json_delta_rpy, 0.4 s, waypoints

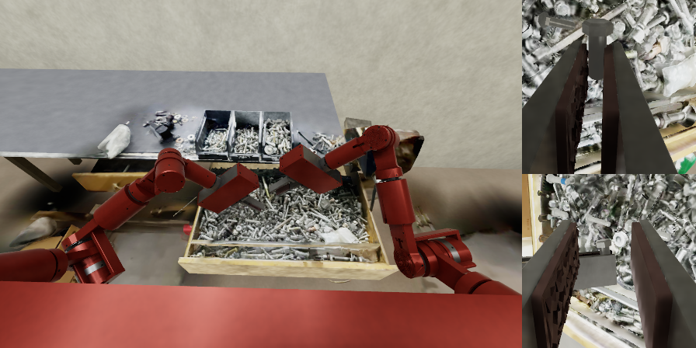R 469 -32 16, 6 65 -76, 1 -76 -65, 21. L 435 18 -31, 4 -65 -76, 15 -75 65, 6. Base. Head 0 52. Camera 113 2 549, 61 2 -79, 3 -100 -1

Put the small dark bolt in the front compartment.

{"right": {"position": {"x": -5.9, "y": 2.5, "z": -4.7}, "rotation": {"roll": 1.5, "pitch": 0.7, "yaw": 0.2}, "grip": 0.23}, "left": {"position": {"x": -1.5, "y": -4.6, "z": 2.3}, "rotation": {"roll": -1.2, "pitch": -1.4, "yaw": -3.0}, "grip": 0.00}}
